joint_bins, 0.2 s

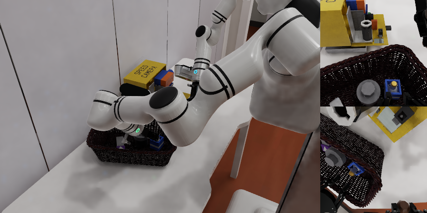R joints 75 89 -9 65 11 39 15, 255 39 106, -22 70 -68, -64 -63 -45, 22. L joints -34 -79 -56 -53 65 -69 98, 344 179 90, 1 -64 -77, -100 -2 0, 26. Camera -50 783 731, 42 -70 -58, -86 -51 0

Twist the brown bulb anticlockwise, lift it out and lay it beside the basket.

123 135 126 131 137 118 144 0 128 128 128 128 128 128 128 102
